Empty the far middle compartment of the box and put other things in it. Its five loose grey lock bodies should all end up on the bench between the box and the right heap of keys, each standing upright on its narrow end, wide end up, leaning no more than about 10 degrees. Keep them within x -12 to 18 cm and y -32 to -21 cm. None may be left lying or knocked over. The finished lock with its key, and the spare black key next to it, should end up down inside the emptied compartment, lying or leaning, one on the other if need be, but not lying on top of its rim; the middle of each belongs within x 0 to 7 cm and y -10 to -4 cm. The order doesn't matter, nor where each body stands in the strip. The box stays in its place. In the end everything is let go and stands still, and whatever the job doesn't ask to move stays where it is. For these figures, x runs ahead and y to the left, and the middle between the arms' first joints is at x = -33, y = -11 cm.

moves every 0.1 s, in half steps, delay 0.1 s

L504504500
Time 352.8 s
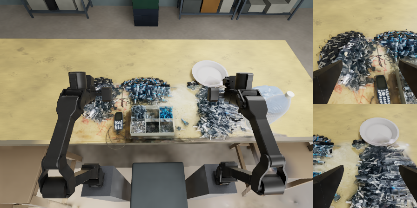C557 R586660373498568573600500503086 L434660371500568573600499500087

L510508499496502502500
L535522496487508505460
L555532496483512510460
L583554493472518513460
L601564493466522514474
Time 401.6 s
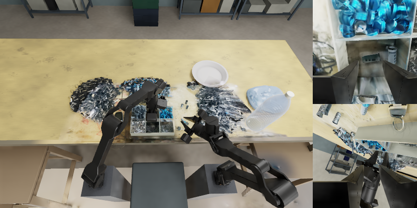C557 R542699354439541568442536427023 L501720374504600500488500401037

L502498504505604511485
L501498506503606512500
L501500506501606512500
L502498504499602512500
L502498504497596510500
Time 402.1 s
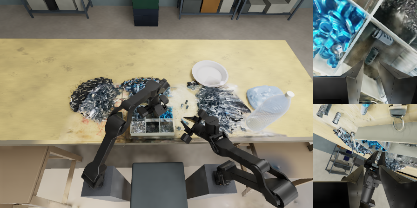C557 R542699354439541568442536427023 L502720375496600500414497449022

L502498504497566506500
L500500502500538504500
L500500500500514502500
hold
hold
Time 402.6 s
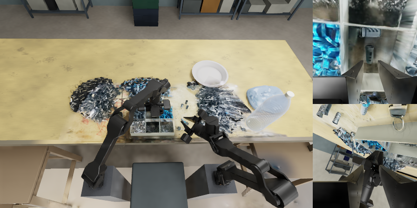C557 R542699354439541568442536427023 L502720375493600500401493489022

hold
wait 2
L500504500499498494500
L500508502497494490500
L500518500497494492500
L500524500499496494500
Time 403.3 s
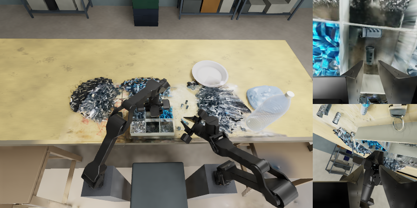C557 R542699354439541568442536427023 L502721375497600499401497487022

L502520498
L500514500
L500506500500500500486
L500502500498500500486
hold
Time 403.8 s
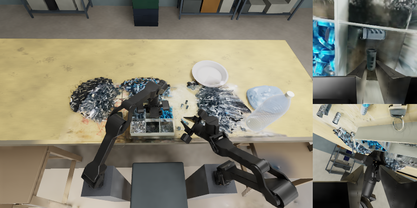C557 R542699354439541568442536427023 L502724375499600499401499486012

hold
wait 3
L500496500
L500490498
L500474500
L500458500
